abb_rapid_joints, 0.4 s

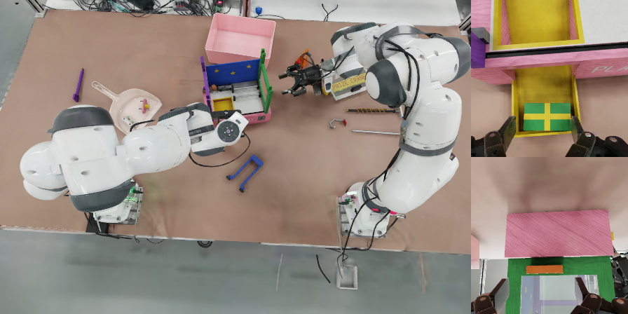R joints 38 32 -26 -121 93 100 31, 475 -165 125, -16 92 -35, -99 -17 0, 76. L joints 57 -34 -131 -137 -9 161 -78, 246 63 46, 36 5 -93, 15 -99 0, 65. Camera -207 10 1090, 32 1 -95, 5 -100 1
T_ROB_R: MoveAbsJ [38.3,32.2,-25.5,-121.2,93.1,99.7,30.7], vmax, fine, tool0;
T_ROB_R: g_MoveTo 76.5;
T_ROB_L: MoveAbsJ [57.3,-34.0,-130.9,-136.6,-8.6,161.3,-78.2], vmax, fine, tool0;
T_ROB_L: g_MoveTo 65.0;

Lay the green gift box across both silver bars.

T_ROB_R: g_MoveTo 76.2;
T_ROB_L: MoveAbsJ [59.0,-36.3,-132.6,-135.7,-9.3,162.8,-78.0], vmax, fine, tool0;
T_ROB_L: g_MoveTo 65.8;
